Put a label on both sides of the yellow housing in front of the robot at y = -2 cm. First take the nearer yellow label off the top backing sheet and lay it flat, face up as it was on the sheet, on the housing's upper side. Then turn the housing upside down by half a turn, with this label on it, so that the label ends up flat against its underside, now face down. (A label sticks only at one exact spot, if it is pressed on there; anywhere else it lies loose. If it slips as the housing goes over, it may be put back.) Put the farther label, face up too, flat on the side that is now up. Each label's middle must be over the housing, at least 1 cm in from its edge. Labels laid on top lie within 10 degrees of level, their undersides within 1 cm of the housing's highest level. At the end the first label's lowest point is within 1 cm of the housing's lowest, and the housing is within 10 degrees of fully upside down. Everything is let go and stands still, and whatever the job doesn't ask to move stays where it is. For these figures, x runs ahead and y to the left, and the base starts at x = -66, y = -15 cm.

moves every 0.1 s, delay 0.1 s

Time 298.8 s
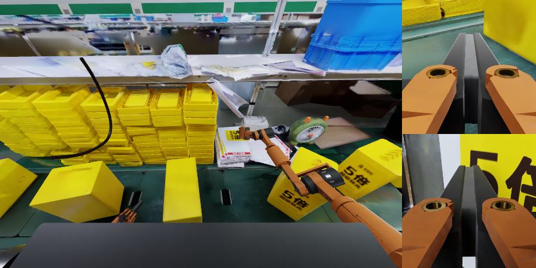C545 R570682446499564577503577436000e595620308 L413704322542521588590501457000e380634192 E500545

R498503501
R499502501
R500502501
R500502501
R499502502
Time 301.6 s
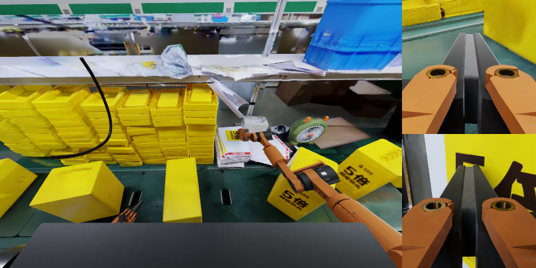C545 R570688447498564577502577436000e591618310 L413704322542521588590501457000e380634192 E500545

hold
R500502500
R500503500
R500503500
R500503500
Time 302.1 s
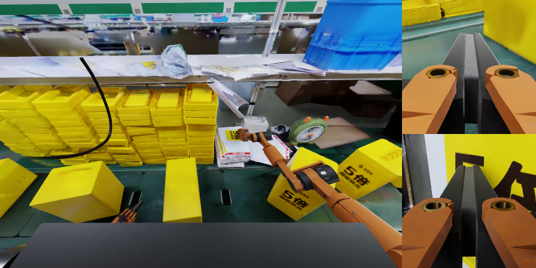C545 R570688448498564577502577436000e590617311 L413704322542521588590501457000e380634192 E500545

R500503500
hold
R500500500
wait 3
R500501500
R500503500
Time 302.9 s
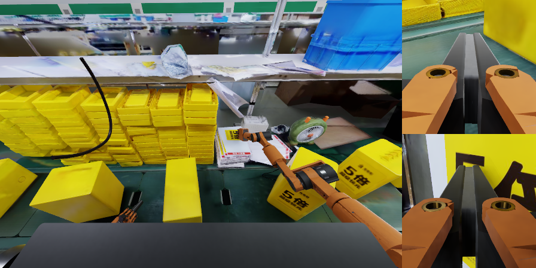C545 R570688449498563577502577437000e590617311 L413704322542521588590501457000e380634192 E500545

R499502497
R498500494
R498501489
R498502486
R499503490
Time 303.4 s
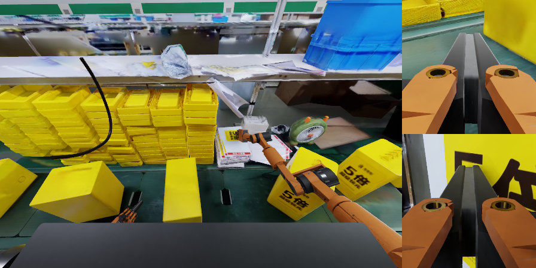C545 R568688446498563577503577437000e591620308 L413704322542521588590501457000e380634192 E500545

R499503490
R498501488
R497502485
R499502490
R499502490
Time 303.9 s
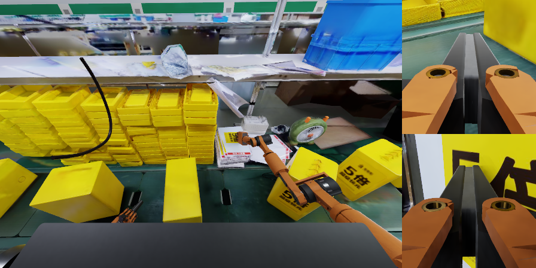C545 R567688440498563578503578437000e593626302 L413704322542521588590501457000e380634192 E500545

R497501487
R497501486
R498501490
R499501490
R498501487
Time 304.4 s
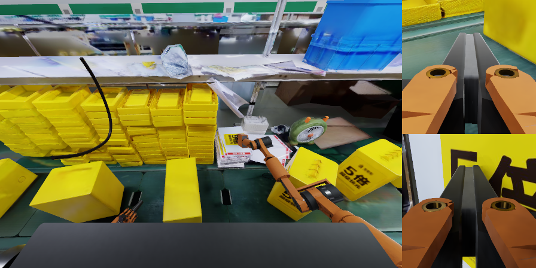C545 R565688434498563578503578437000e595630297 L413704322542521588590501457000e380634192 E500545

R497502486
R498501491
R499501490
R498501487
R497501486
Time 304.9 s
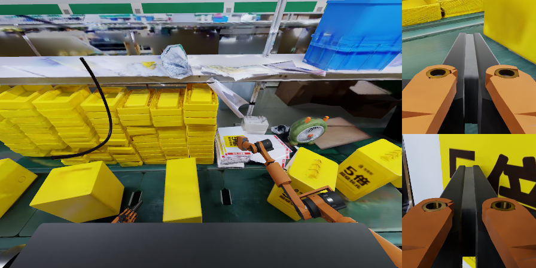C545 R564688428498563578503578437000e596634292 L413704322542521588590501457000e380634192 E500545

R498501491
R499501490
R498501487
R497502485
R498502490
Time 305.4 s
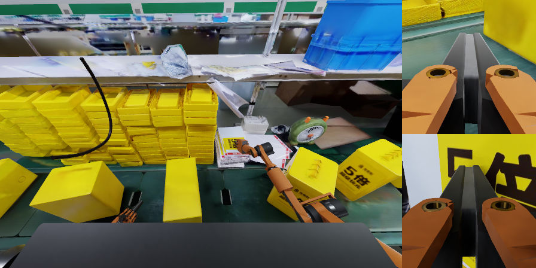C545 R562688422498563578503578437000e596637286 L413704322542521588590501457000e380634192 E500545

R499502490
R498501488
R497501486
R498501490
R499501490
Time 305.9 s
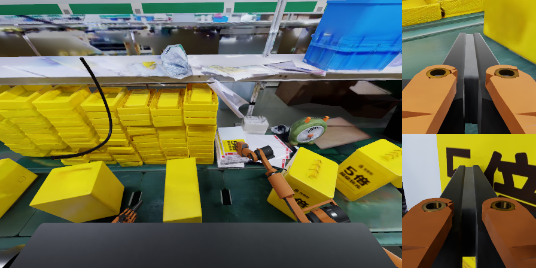C545 R561688416498563578503578437000e597640282 L413704322542521588590501457000e380634192 E500545

R498501488
R498502488
R498501490
R499501490
R499501491
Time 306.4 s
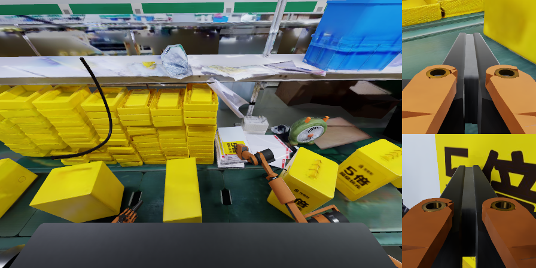C545 R560688411498563578503578437000e597642278 L413704322542521588590501457000e380634192 E500545

R498501492
R498501492
R499501493
R500501494
R500501495
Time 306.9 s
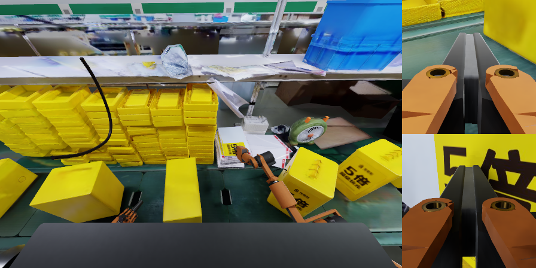C545 R559688408498563578503578437000e597643275 L413704322542521588590501457000e380634192 E500545

R499501496
R499501496
R500501495
R500501496
R500501497
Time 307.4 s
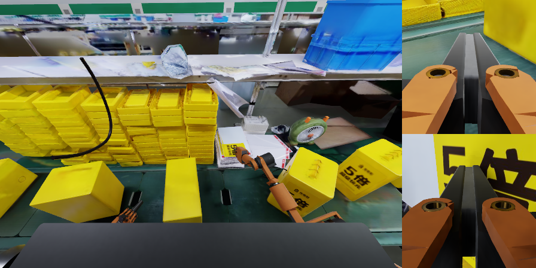C545 R558688405498563578503578437000e597644273 L413704322542521588590501457000e380634192 E500545

R500501497
R500501497
R500501497
R500501497
R500501497
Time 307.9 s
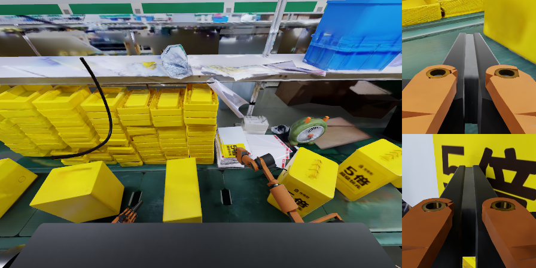C545 R558688404498563578503578437000e597644272 L413704322542521588590501457000e380634192 E500545

R500501497
R500501497
R500501497
R500501497
R500501497
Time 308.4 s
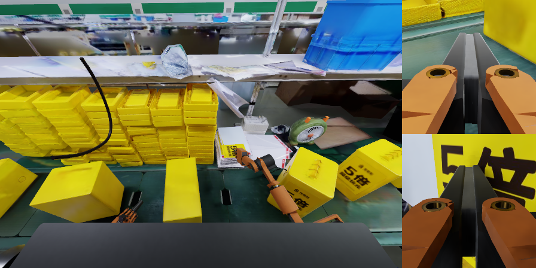C545 R558688403498563578503578437000e597645271 L413704322542521588590501457000e380634192 E500545

R500501497
R500501498
hold
hold
hold
hold
R500500500
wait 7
R501501496
R500500492
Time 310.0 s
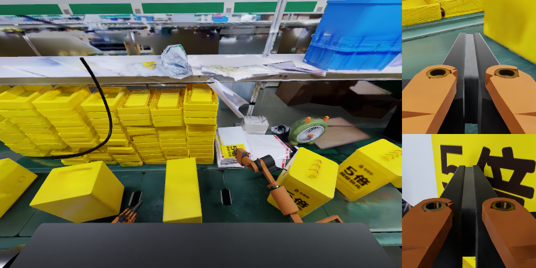C545 R558688402498563578503578437000e597645269 L413704322542521588590501457000e380634192 E500545

R500500490
R500501490
R500501492
R500500494
R500499497
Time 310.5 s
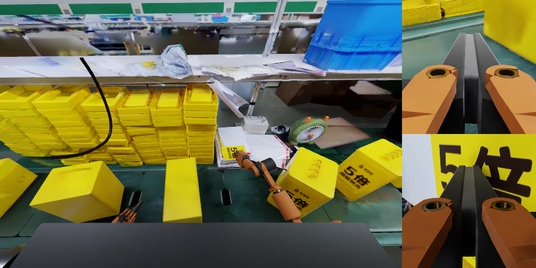C545 R557688397498563578503578437000e598646266 L413704322542521588590501457000e380634192 E500545

R500498499
R501490497
R500482495
R503475488503500500509
R505472481505500500509
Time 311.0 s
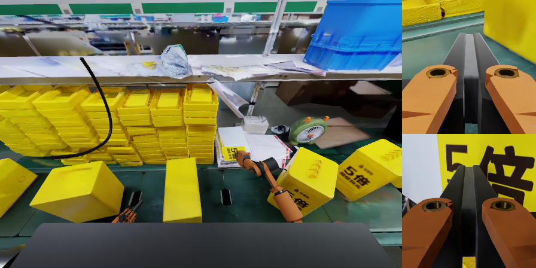C545 R558684395498563578503578437000e599646264 L413704322542521588590501457000e380634192 E500545

R508484482505500500522
R509493488506501500517
R509497489506501500511
R508497489507500500500
R508497489507500500500
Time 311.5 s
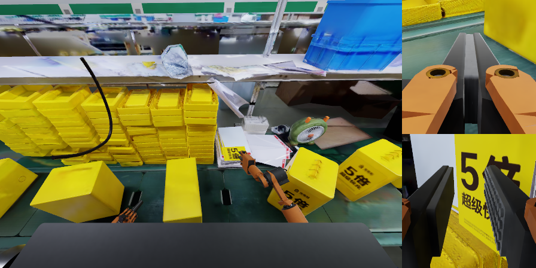C545 R562678387499555584502584445021e603649253 L413704322542521588590501457000e380634192 E500545

R505498492504500500500
R506499492504500500514
R508499490506500500514
R509501488507500500510
R509500489507501500500
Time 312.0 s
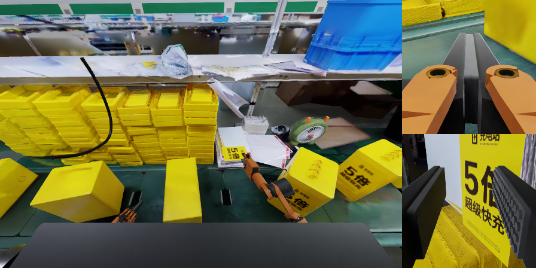C545 R565677382498546589502589454033e607649242 L413704322542521588590501457000e380634192 E500545

R509500489507501500500
R507499491506500500500
R507499491506500499515
R508499490507500500515
R508501489506500500510
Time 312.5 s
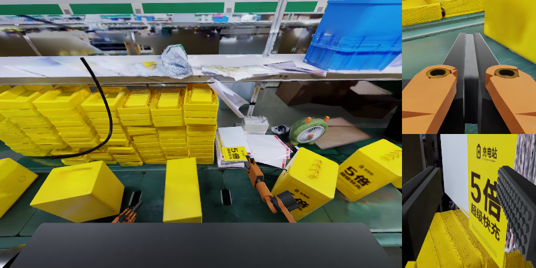C545 R570677376499533594501594467046e607649229 L413704322542521588590501457000e380634192 E500545

R508500489506500499500
R507499491506500500500
R506500492505500500500
R505500493504500500500
R504500494504500500514
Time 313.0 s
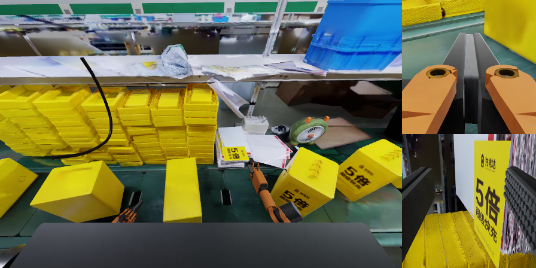C545 R574677372499525597501597475047e603648220 L413704322542521588590501457000e380634192 E500545

R504499494504501500514
R503499494503501500511
R503499495503500500500e489498491
R503499496
R503500496502500499500
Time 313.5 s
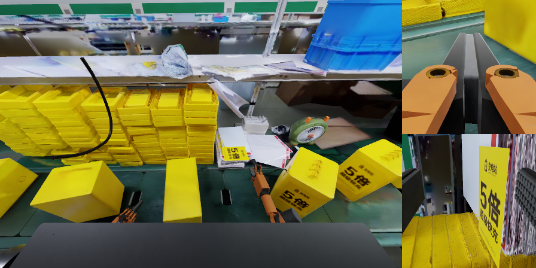C545 R576677369500519598501598481060e595647214 L413704322542521588590501457000e380634192 E500545

R502499497503500500500e480497493
R502499497
R502499497502500500500
R502499497e484498496
R501500497502500500500
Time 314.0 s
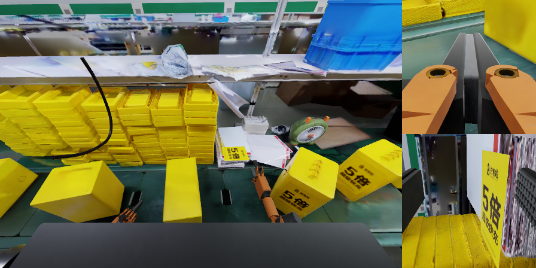C545 R577677367500516599501599484060e588646211 L413704322542521588590501457000e380634192 E500545

R501499498
R501499498
R501499499501500500500
R501499499502500500500e489498499
R501499498
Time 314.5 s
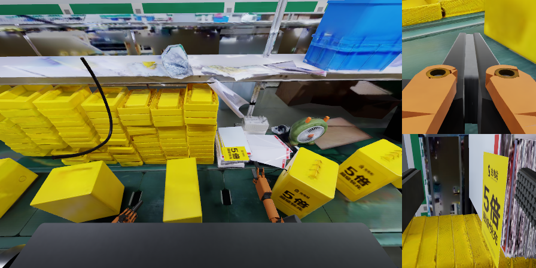C545 R578677366500513599501599487060e584645210 L413704322542521588590501457000e380634192 E500545

R502499498501500501500
R501499499502500500500
R501499499e489498500
R501499498
R501498498502500500500
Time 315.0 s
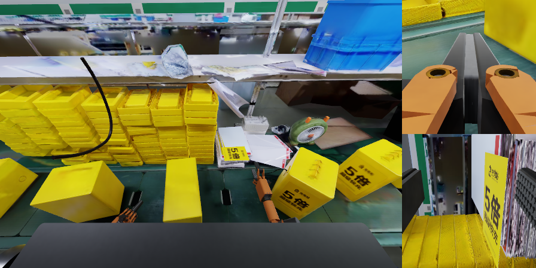C545 R579677365500512599501599488060e579644209 L413704322542521588590501457000e380634192 E500545

hold
hold
hold
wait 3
R499504504501500500495
R499508508502500500495
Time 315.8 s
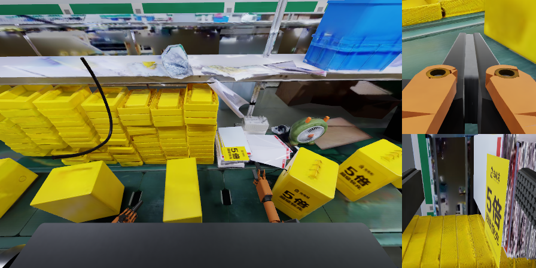C545 R579677365500510600501600490060e577644210 L413704322542521588590501457000e380634192 E500545

R499511509502500501495
R498508511502499501495
R498509511502500501495
R499509511503500500495
R498508510e499503516
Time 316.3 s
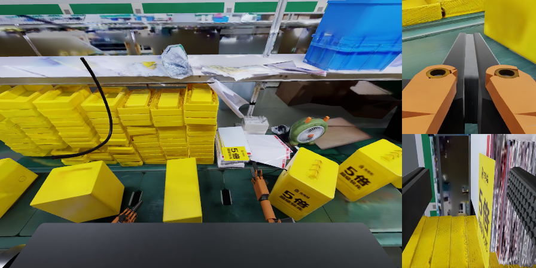C545 R578684370500506600501600494050e572645218 L413704322542521588590501457000e380634192 E500545

R499506508502500500500e503503511
R500506509502500501495
R499506512502500501495
R499505513502500500495
R499505512501500500495
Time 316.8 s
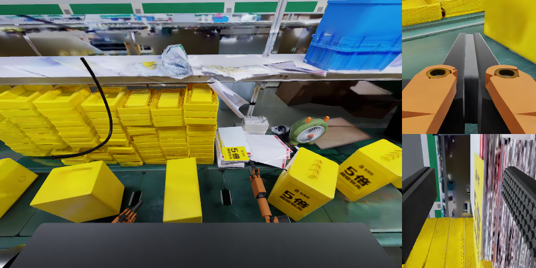C545 R577687376499503600501600497045e572646226 L413704322542521588590501457000e380634192 E500545

R499505511501500500495
R499504510502500500495
R500504509e507503511
R500503506e508502507
R501501506500500501495
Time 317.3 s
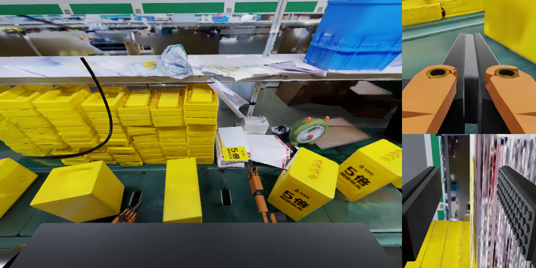C545 R577690380500501600501600499038e572647232 L413704322542521588590501457000e380634192 E500545

R500500507500500500495
R499500507501500500495
R500500506
R501500506
R500500505
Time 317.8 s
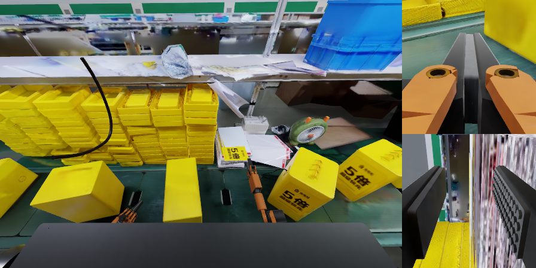C545 R577690383499500600500600500032e573647236 L413704322542521588590501457000e380634192 E500545

R500500505
R500500504
R500500504e506501502
R501500503e507501501
R501500503
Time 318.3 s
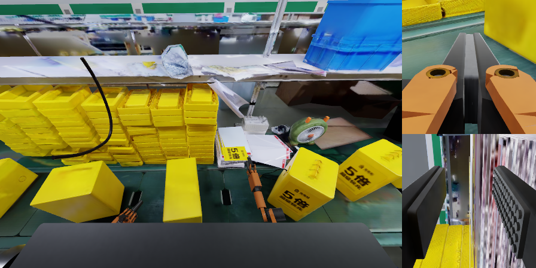C545 R577690386500500600500600500032e574647238 L413704322542521588590501457000e380634192 E500545

R500500503
R499499502
R500499502
R500500503
R500500503
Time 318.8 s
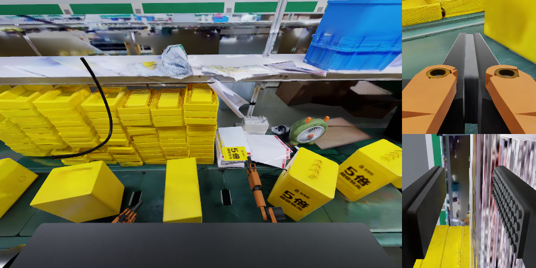C545 R577690387500500600500600500032e575648239 L413704322542521588590501457000e380634192 E500545

R500500502
R500500502
R500500502
R500500502
R501500502
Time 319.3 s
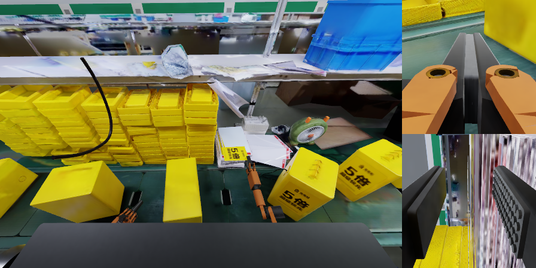C545 R577691388499500600500600500032e575648240 L413704322542521588590501457000e380634192 E500545

R500500502
hold
hold
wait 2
R500500500500500500495
R501500500500500500495
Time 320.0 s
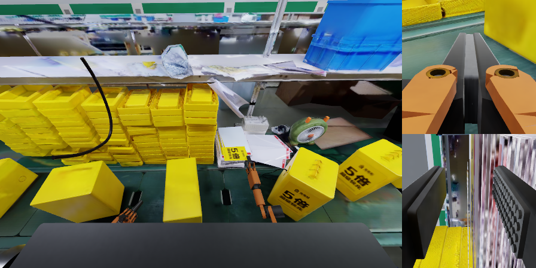C545 R577691389499500600500600500032e575648241 L413704322542521588590501457000e380634192 E500545

R501500500500500500495
R500500500500500500495
R500500500500500500495
R500500500500500500495
R500500500500500500495
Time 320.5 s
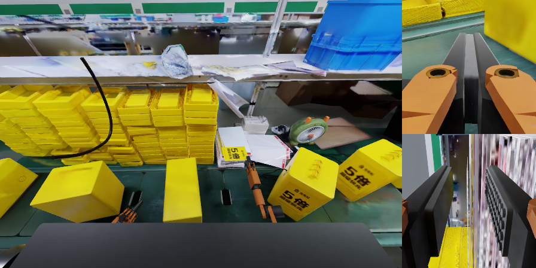C545 R577691389499500600500600500022e575648241 L413704322542521588590501457000e380634192 E500545

R500500500500500500495
R500500500500500500495
R500500500500500500495
R500500500500500500495
R500500500500500500495
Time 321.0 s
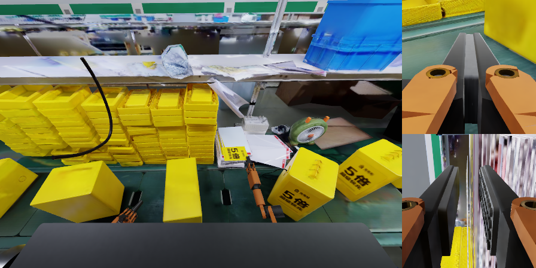C545 R577691389499500600500600500013e575648241 L413704322542521588590501457000e380634192 E500545

R500500500500500500495
R501500500500500500495
R500500500500500500495
hold
hold
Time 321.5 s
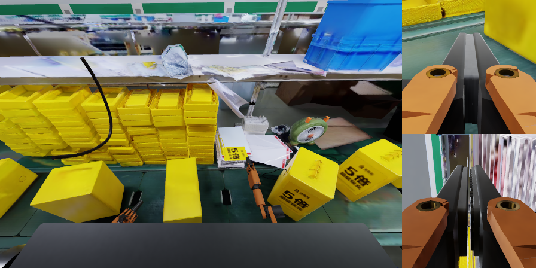C545 R577691389499500600500600500001e575648240 L413704322542521588590501457000e380634192 E500545

hold
hold
R500500500500500500508
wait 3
R500490495
R500480490
R499475481
R499476472
R497476467
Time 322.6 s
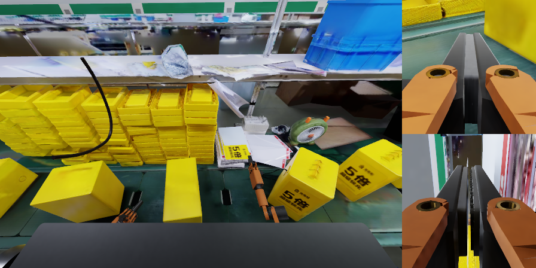C545 R577680382500499600500600501001e576647229 L413704322542521588590501457000e380634192 E500545

R496476464500499500500e513495455
R490477464500497500500e519494456
R484478465499495500500
R486486476499495499500
R489493486500497499500
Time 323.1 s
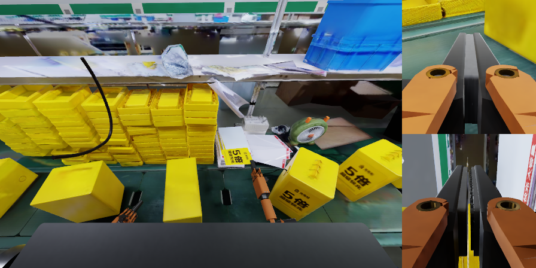C545 R572669365494500600501600500001e582645210 L413704322542521588590501457000e380634192 E500545

R491495489500498500500
R490494490500497500500
R490495490500497500500
R491496490500497500500
R493496492
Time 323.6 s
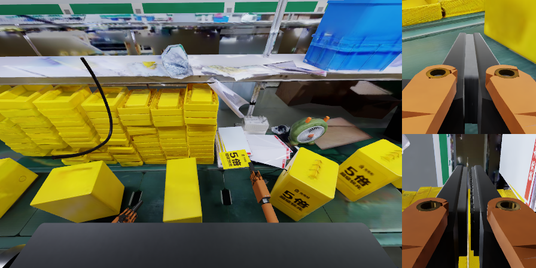C545 R570669357490499599501600501001e587647201 L416708319542521588590501457000e382638189 E500545

R492498494500498500500
R488498494500497500500
R486498494500497500500
R486498493500497500500
R487498493500497500500
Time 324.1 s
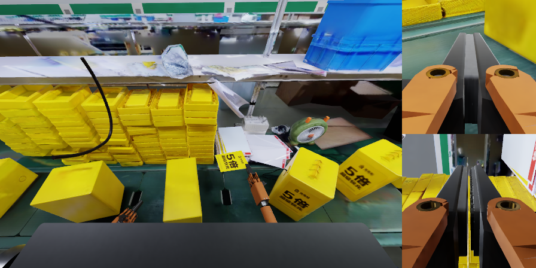C545 R565668354486499599501600501001e589646198 L416708319542521588590501457000e382638189 E500545

R487498494500497500500
R489499495500497500500
R489499495500497500500
R487499496500497500500
R486500496500497500500
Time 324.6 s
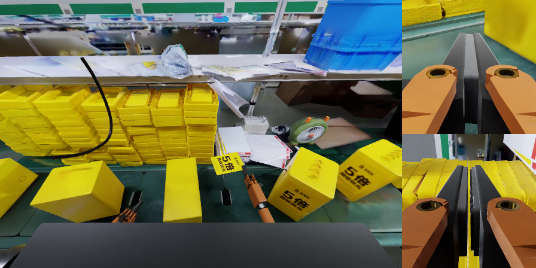C545 R558668351480499598501600501001e591646197 L416708319542521588590501457000e382638189 E500545

R486500496500497500500
R485500496500497500500
R485500495500496500500
R486500495500496500500e509501501
R492500497
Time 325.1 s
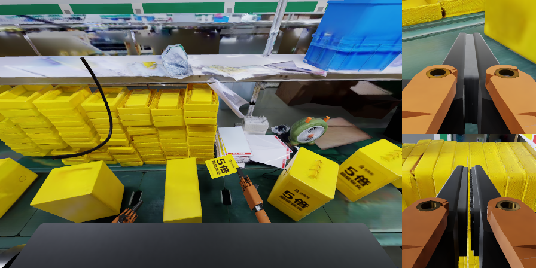C545 R552668348475500597501600501001e592646196 L416708319542521588590501457000e382638189 E500545

R491500497499498501500
R488500496499497500500
R486499496500497500500
R486500496500497500500
R486500496500497500500
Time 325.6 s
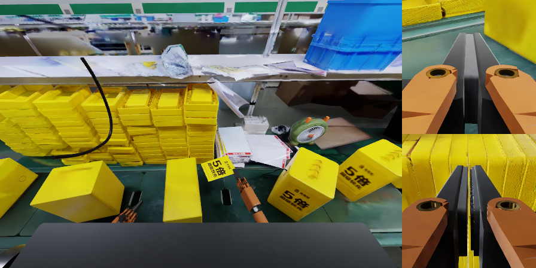C545 R546668346470501596501600500001e595646196 L416708319542521588590501457000e382638189 E500545

R485500496500497500500
R486500495500497500500
R491500497
R491500497500498500500
R488499496500497500500
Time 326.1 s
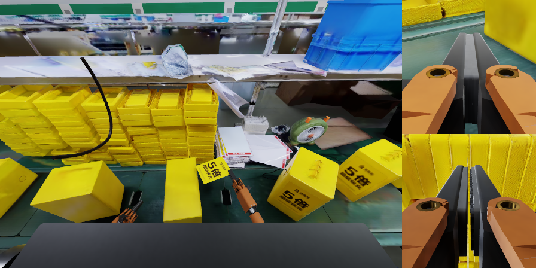C545 R539668344466500594501600500001e596647197 L416708319542521588590501457000e382638189 E500545

R486500496500496500500
R486500496500496500500
R486499496500497500500
R486500495500497500500
R485500495500497500500
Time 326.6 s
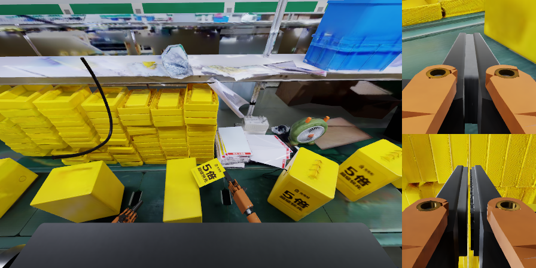C545 R533668342460501592501600500001e598647198 L416708319542521588590501457000e382638189 E500545

R491500497
R491500497500498500500
R488500496500497500500
R486500496500496500500
R486500496500497500500
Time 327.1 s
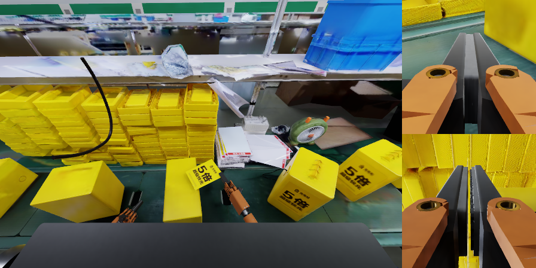C545 R526668341456500590501600500001e598648200 L416708319542521588590501457000e382638189 E500545

R486499496500497500500
R485500495500497501500e506502506
R486500496500497500500
R492500497
R492500497500498500500
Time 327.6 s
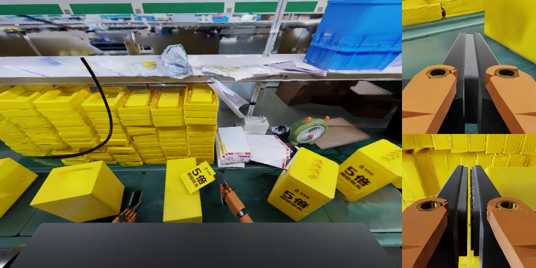C545 R520668339451501587501600500001e601649202 L416708319542521588590501457000e382638189 E500545

R487501496500497500500
R485501496500497500500
R486502496500497500500
R487502496
R488501497500498500500
